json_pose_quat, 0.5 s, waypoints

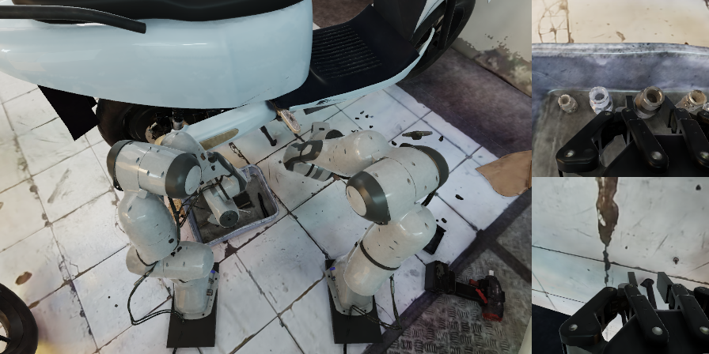R 508 -168 160, 48 13 -87, -61 76 -22, 33. L 374 241 22, 65 27 -71, 39 -92 0, 38. Camera -188 14 1208, 47 0 -88, -2 -100 -1
{"right": {"position": [0.508, -0.168, 0.160], "rotation": [0.256, -0.344, 0.903, -0.026], "gripper": 0.033}, "left": {"position": [0.374, 0.241, 0.022], "rotation": [0.073, -0.907, -0.184, -0.372], "gripper": 0.038}}

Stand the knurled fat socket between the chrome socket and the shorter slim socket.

{"right": {"rotation": [0.256, -0.344, 0.903, -0.027]}, "left": {"position": [0.354, 0.232, 0.055], "rotation": [0.077, -0.905, -0.183, -0.376]}}
